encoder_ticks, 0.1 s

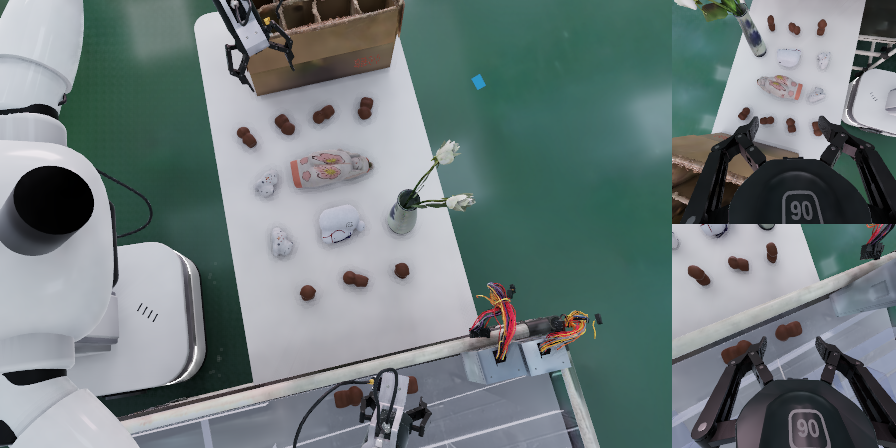R joints 118 -39 -93 49 -70 -68 11, 520 -323 229, 31 30 -90, 92 -33 20, 84. L joints -108 11 73 -46 65 93 12, 354 401 287, 26 -47 -84, -94 -32 -12, 98. Camera 404 -215 1333, 4 24 -97, 99 -15 0
3394,1607,995,2609,1255,1271,2174,84,823,2171,2879,1522,2786,3105,2183,98

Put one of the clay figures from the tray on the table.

3390,1591,986,2602,1243,1277,2184,84,823,2171,2879,1522,2786,3105,2183,98
